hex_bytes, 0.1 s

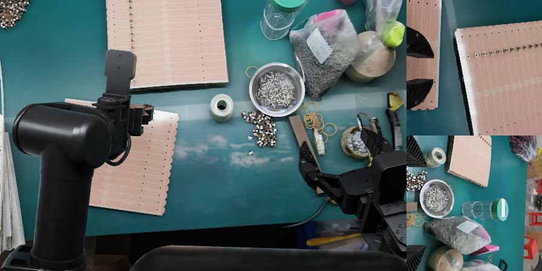R 237 749 123, -19 59 78, 97 1 22, 105. L -149 884 203, 4 94 35, 99 1 -12, 31. Camera 979, 0 99 16, 100 0 0

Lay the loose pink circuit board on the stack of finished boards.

80080080080080080000082682F8787EE792807D79
